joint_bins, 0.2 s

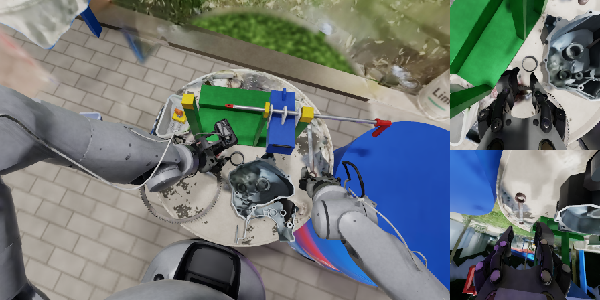R joints -27 -31 20 -122 145 -41 -69, 435 -207 90, 52 3 -86, -31 94 -16, 44. L joints -38 -76 68 -114 -39 10 18, 424 54 73, 45 -48 -75, -72 -69 1, 19. Camera 233 -4 805, 27 8 -96, 28 -96 0

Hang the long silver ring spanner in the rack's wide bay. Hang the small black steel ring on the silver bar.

120 135 139 134 150 134 136 94 140 124 129 142 134 124 131 40
